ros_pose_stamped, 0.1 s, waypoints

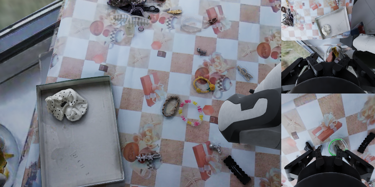R 394 -336 17, 0 0 -100, -95 31 0, 47. L 336 300 328, 3 1 -100, -100 4 -3, 85. Camera 86 -73 952, 34 5 -94, 14 -99 0
right_pose: {position: {x: 0.3942, y: -0.3361, z: 0.0166}, orientation: {x: -0.589, y: 0.808, z: -0.001, w: 0.000}}
right_gripper: {position: 0.0466}
left_pose: {position: {x: 0.3355, y: 0.3003, z: 0.3280}, orientation: {x: -0.694, y: 0.720, z: -0.004, w: 0.014}}
left_gripper: {position: 0.0849}

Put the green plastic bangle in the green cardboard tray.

right_pose: {position: {x: 0.3944, y: -0.3361, z: 0.0231}, orientation: {x: -0.587, y: 0.810, z: 0.000, w: -0.002}}
right_gripper: {position: 0.0465}
